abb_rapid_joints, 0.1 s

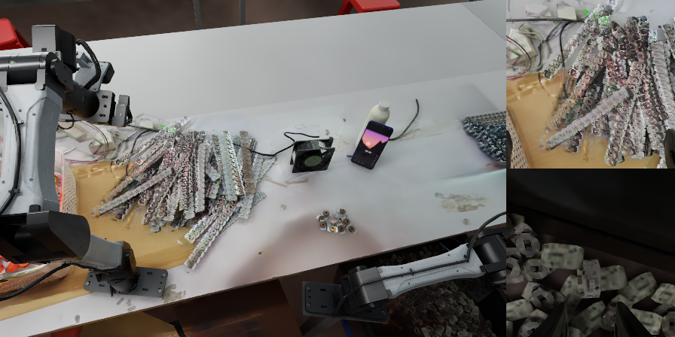R joints -75 158 92 -8 -5 -20, 140 -739 -208, 16 -23 -96, -81 -59 1, 32. L joints 12 77 99 -83 6 11, 280 321 323, 49 0 -87, 0 -100 0, 98. Camera -192 -39 842, 57 3 -82, 8 -100 3
T_ROB_R: MoveAbsJ [-74.8,158.3,91.5,-8.0,-5.2,-20.2], vmax, fine, tool0;
T_ROB_R: g_MoveTo 32.0;
T_ROB_L: MoveAbsJ [12.4,77.4,99.4,-83.1,6.2,10.8], vmax, fine, tool0;
T_ROB_L: g_MoveTo 98.2;

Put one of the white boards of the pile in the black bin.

T_ROB_R: MoveAbsJ [-74.6,160.2,91.5,-5.9,-5.9,-18.8], vmax, fine, tool0;
T_ROB_R: g_MoveTo 32.4;
